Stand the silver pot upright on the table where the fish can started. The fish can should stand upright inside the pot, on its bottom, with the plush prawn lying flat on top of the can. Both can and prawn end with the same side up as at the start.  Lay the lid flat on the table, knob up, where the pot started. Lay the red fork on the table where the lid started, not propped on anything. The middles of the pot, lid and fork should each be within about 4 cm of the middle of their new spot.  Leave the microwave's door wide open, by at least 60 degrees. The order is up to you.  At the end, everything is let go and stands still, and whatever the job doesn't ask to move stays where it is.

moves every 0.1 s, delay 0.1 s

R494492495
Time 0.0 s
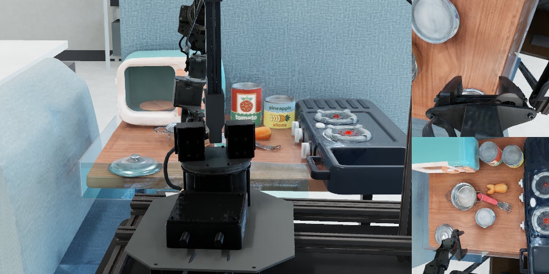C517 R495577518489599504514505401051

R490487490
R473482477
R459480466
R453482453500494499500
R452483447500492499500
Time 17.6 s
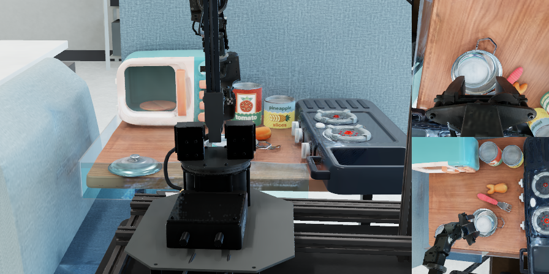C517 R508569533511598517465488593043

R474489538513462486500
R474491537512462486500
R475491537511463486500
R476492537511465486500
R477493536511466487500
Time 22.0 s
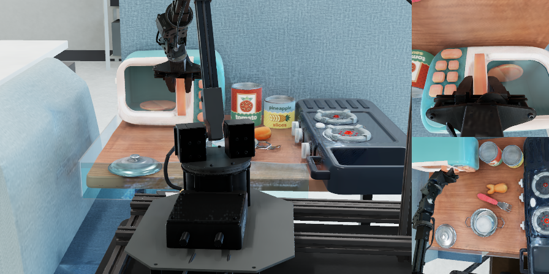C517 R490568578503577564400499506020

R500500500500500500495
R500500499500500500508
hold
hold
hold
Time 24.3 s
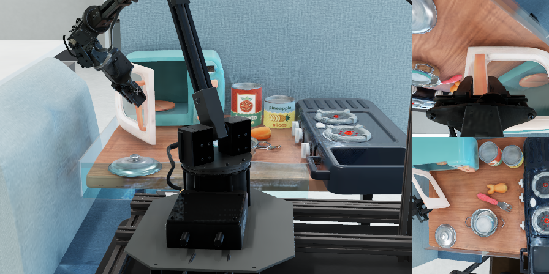C517 R468568550555577533449499586020

R471502494500509501500
R478502496500505501500
R486502496500502501518
R492502497500500501518
R496502497499500501511
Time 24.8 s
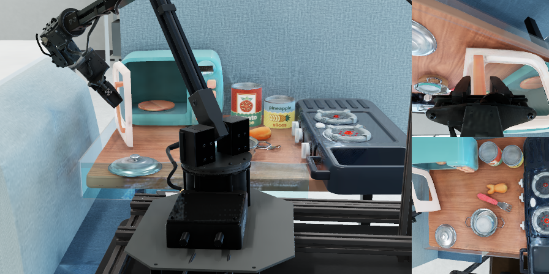C517 R459568549558577527460498592031

R498502498
R498501499
R499501499
hold
hold
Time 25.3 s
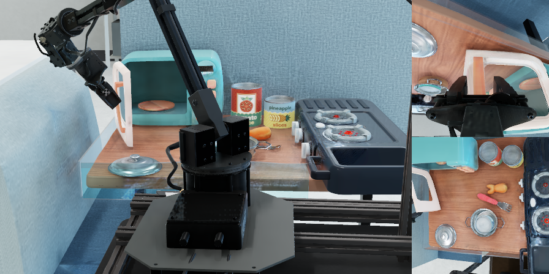C517 R458568548557578527460498592037

hold
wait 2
R491497498
R481493496
R473491489
R469490482500500502500
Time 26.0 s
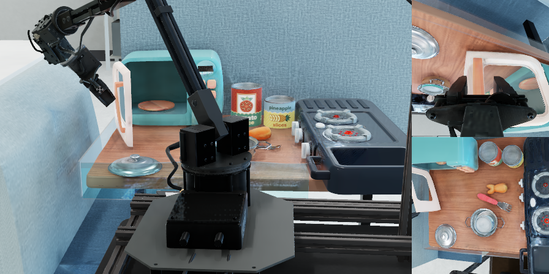C517 R455567547558578525462498593037

R479491463498505509500
R490492446496510516500
R508495441495513520508
R516493446497514524508
R532504466498515526505
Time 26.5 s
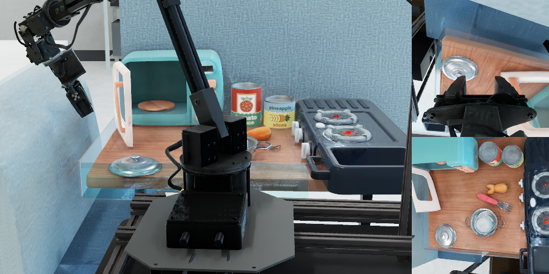C517 R450567525544590508479502598042

R542512486500516528500
R544514499501517526500
R541513506501516522500
R531514507501511514500
R527515506501508506500
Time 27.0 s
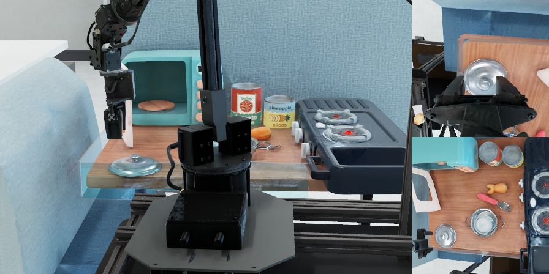C517 R465575517503600499501501600044

R516513504501504503500
R509511503
R503506503
R501502502
R501501501
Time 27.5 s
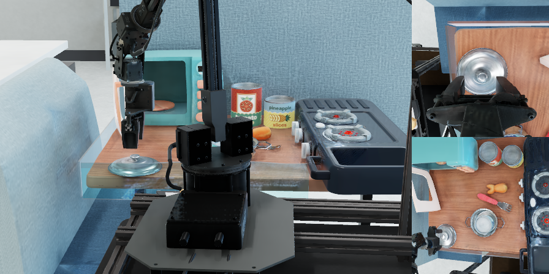C517 R470579518499600500506500600044

R501501501
R501501502
hold
hold
hold
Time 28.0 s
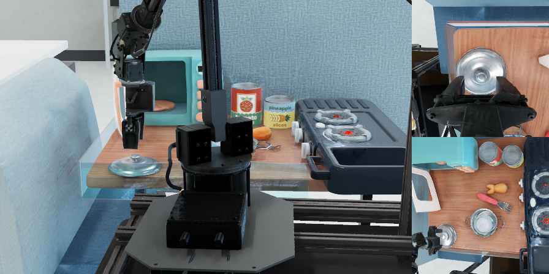C517 R470579518498600501506499600044

hold
R499509500
R498519499
R499520498
R499516498
R499509498500500499460
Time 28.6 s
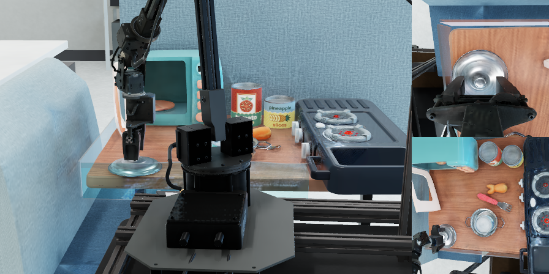C517 R470585519498600502506499600044

R499504498500500499460
R499501499500499500469
R499500500500499500484
R500500500500500500484
R499500499500500499484
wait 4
R500488500
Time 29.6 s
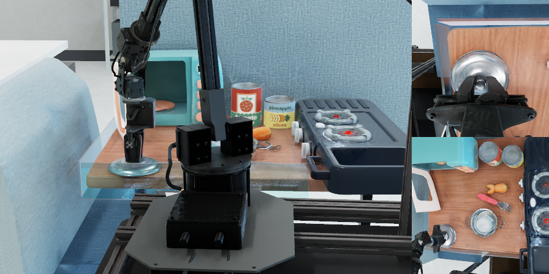C517 R470586519498600501506499600016

R500476500
R509469515
R517467531
R527479548
R536491558502503501490
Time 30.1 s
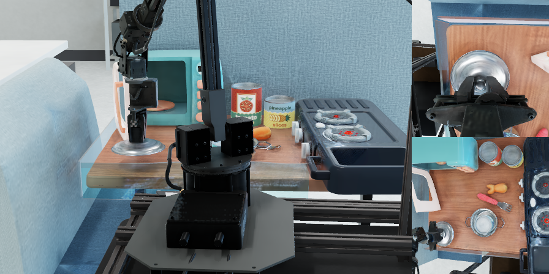C517 R472577525499600500502500600016

R538499555500504500490
R536504547498505500490
R530505540499504501490
R526507534499503501490
R521511525
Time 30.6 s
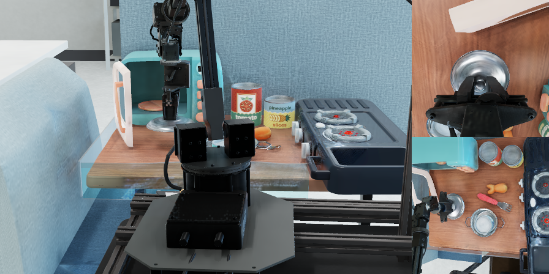C517 R486576549499600503503497600016

R517515520
R511519511
R507521506
R504517503
R502513501
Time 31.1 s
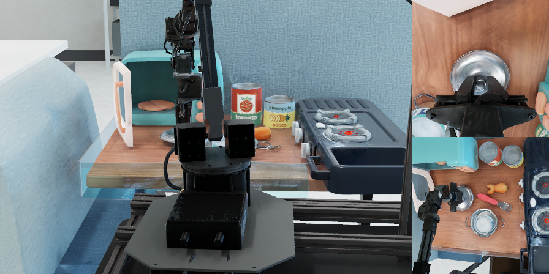C517 R490584555499600500505500600016

R503506501501501500518
R502502501501501500518
R502500501501501501515
R502499501
R502499501
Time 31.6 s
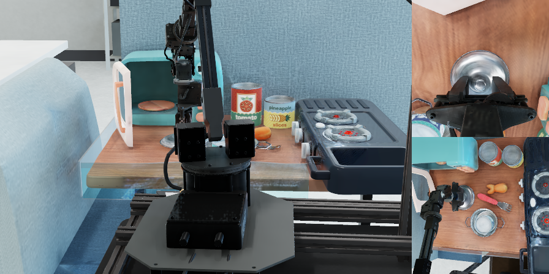C517 R490586556499600501505499600033

R502499501
R502499501
R502499501
hold
hold
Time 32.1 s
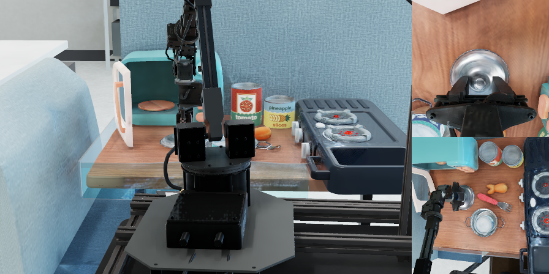C517 R491586556498600501506499600033

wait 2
R500489500
R500478500
R515471503500498499518
R530466505500497500518
R550477509501498500510
R563489510501498500500
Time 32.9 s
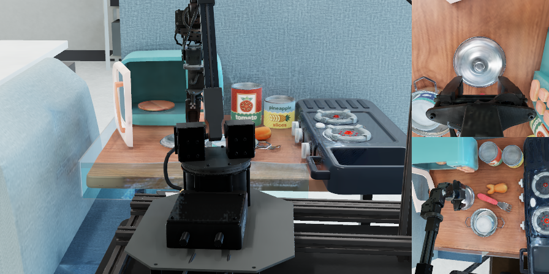C517 R498578557498600500500500600050

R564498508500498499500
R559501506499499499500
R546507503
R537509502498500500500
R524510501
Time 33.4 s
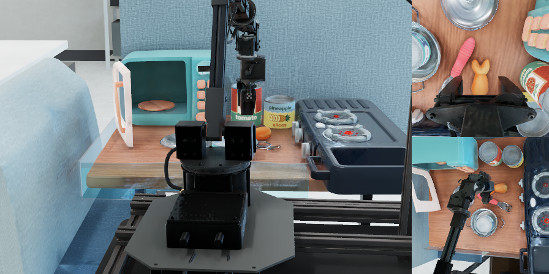C517 R523576561500600504494496600050

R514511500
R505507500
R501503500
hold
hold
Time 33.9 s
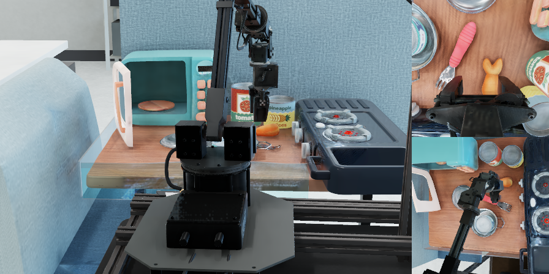C517 R527579561499600502494498600050

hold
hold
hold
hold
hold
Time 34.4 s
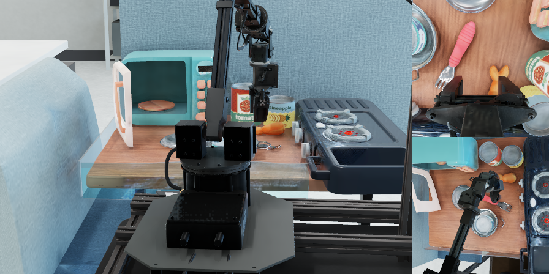C517 R527579561499600502494498600050

hold
R506500508504497501500
R512501516508494501500
R516505519509494501500
R518510519509495501500
R512518511506498500500
R506523503
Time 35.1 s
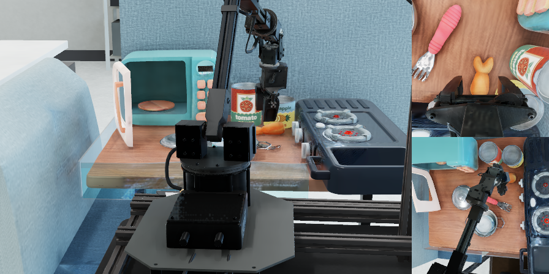C517 R532581569497599514484486598050

R501520500
R499517498
R499512498499499501494
R499507499500500501494
R499504500500500500488
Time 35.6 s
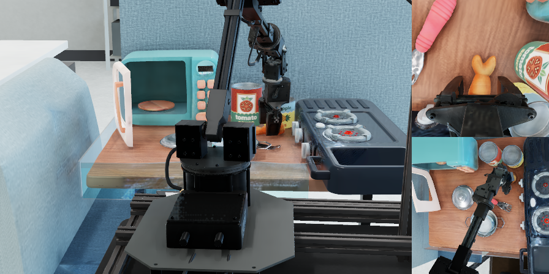C517 R533588570496599515484485597047

R500502500500500500488
R500502499500500500488
R499501499500500500488
R500501499500500500488
R500500500500500500488
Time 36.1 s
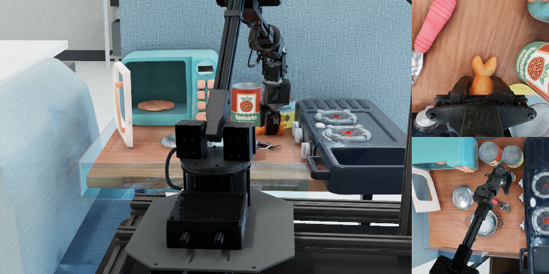C517 R533589570496599515484485597029

R500500500500500500488
R500500500500500500494
R499500500500500500494
R499500500500500500494
R500500500500500500504
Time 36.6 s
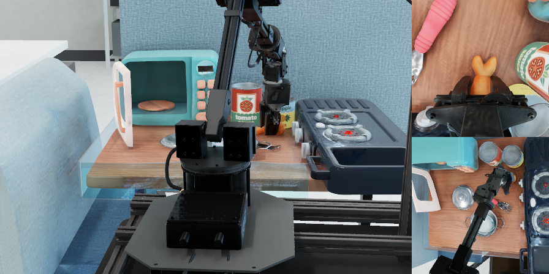C517 R533589569496599515484485597028

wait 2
R500489497
R500477494
R496465486
R494455479
R485460465
R478471453
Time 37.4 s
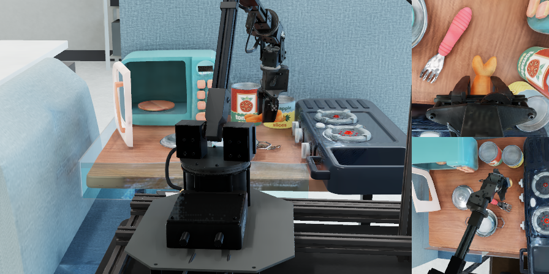C517 R531579562495599513484486598028

R473483451
R472489454
R473494460
R475496465
R479499472
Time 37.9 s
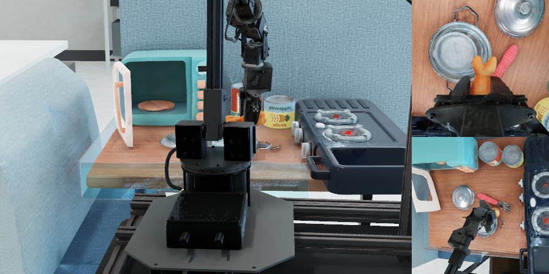C517 R520575539495599512485487598028

R482501476
R488507486
R492514491
R496514496
R498512498
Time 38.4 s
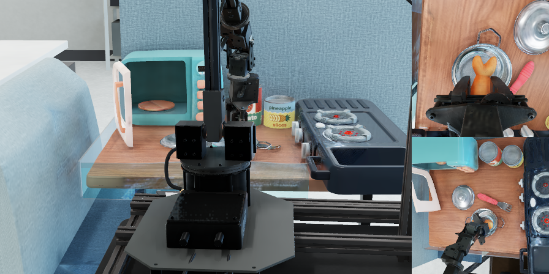C517 R514578530496599515484485598028

R498506500500500499520
R498504499499500500520
R498501500500499500513
hold
hold
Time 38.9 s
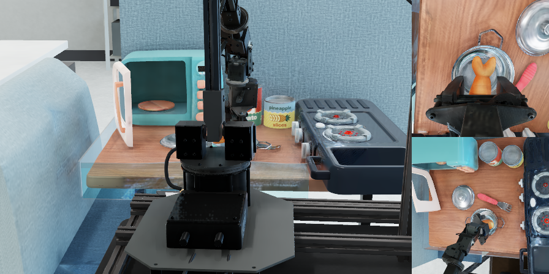C517 R514580530497599515485484598046

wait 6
R500491500
R501480500
R500473508499503500500
R500469519500506500500
R499480529497517499500
R498491536494529500500
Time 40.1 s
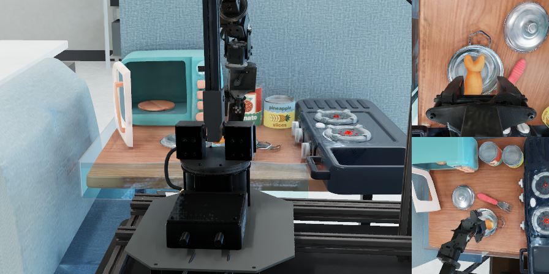C517 R513572534496599514494486599046

R496503537492528500500
R497509534491526500500
R498513527493521501500
R498516522495516500500
R499521514496509500500
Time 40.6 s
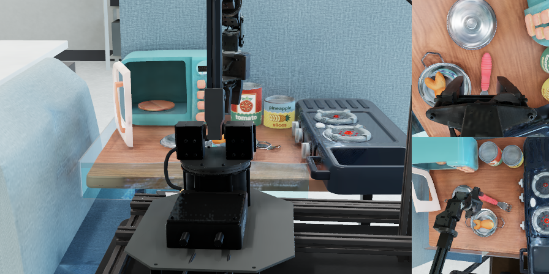C517 R512572551498600506541496591046

R500523510
R501520505
R500514503
R500506502
R500502501
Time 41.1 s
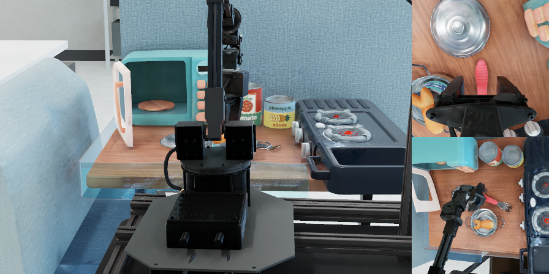C517 R511581554498600501545500590046

hold
hold
R501499501
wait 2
R501507501
R501514501
R500518499
R500518499
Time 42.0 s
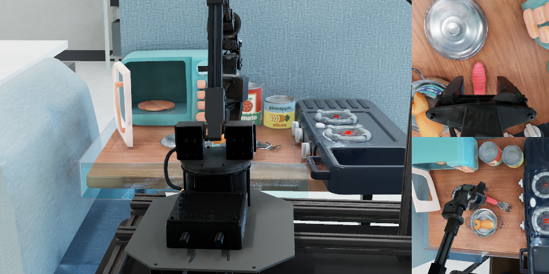C517 R511584555498600503545498589046

R500515498
R500512498
R499506498499500500460
R500503498499500500460
R500500499499500500467
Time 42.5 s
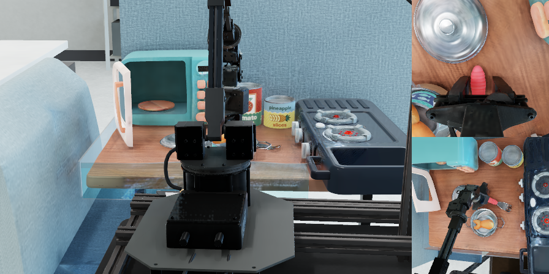C517 R512589555498600503545498589027

R499500499499500500480
R500501499499500500480
R499501498499500500480
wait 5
R500489500
R500477500
R496461498
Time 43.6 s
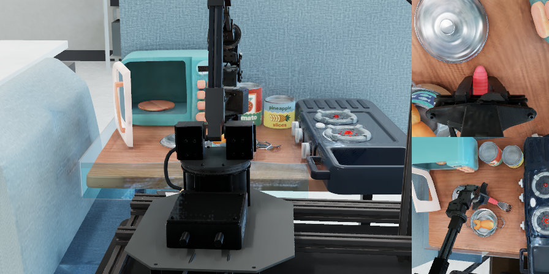C517 R511589554498600500546501589020

R492451497
R475453489504499499490
R461462479504499499490
R445478468
R438489464501497500490
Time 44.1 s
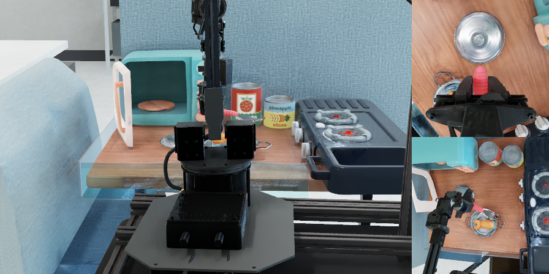C517 R501573547499600500548501588020

R437495463501496500490
R440496466503495501490
R447497470503495501490
R452498473502496501490
R462504478502496500490
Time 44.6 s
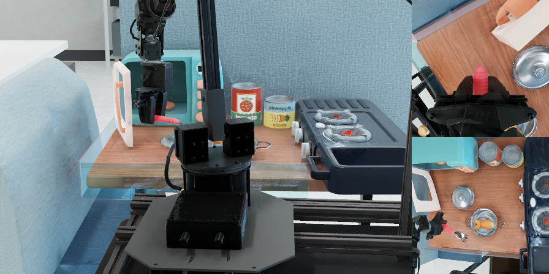C517 R475573530499600498548502587020

R468509482502496500490
R477513487501497501490
R483517490
R490521493
R493523495
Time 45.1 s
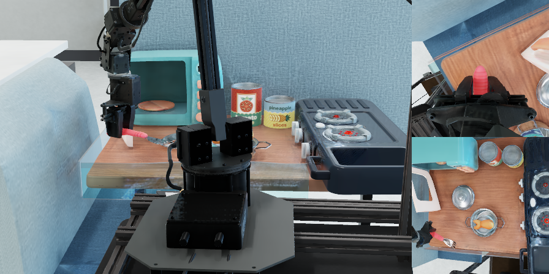C517 R463578524498600501546500589020

R497524497
R499524499
R500519500
R500514500
R500507500500500500514
